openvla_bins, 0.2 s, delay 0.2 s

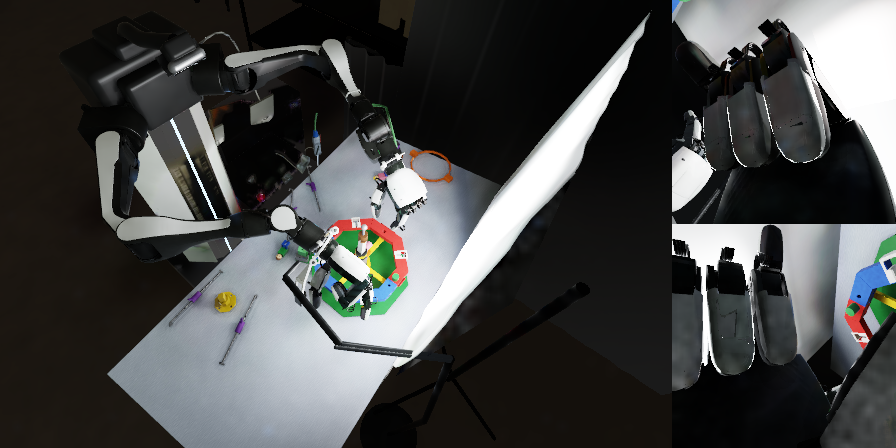R 8 192 803, -1 74 67, -96 -18 19, 90, tips 35 125 70, 36 9 77, 23 74 8, 39 72 -5, 53 72 -17. L 135 -11 972, -50 82 29, 73 57 -38, 39, tips 29 -105 73, 31 -40 75, 20 -74 9, 32 -73 -5, 47 -73 -20. Camera 1024, 0 -54 -84

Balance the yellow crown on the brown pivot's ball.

128 128 128 128 128 128 255 128 128 128 128 128 128 128 128 128 128 128 128 128 128 128 109 118 134 131 136 130 135 128 128 128 128 128 128 128 128 128 128 128 128 128 128 128
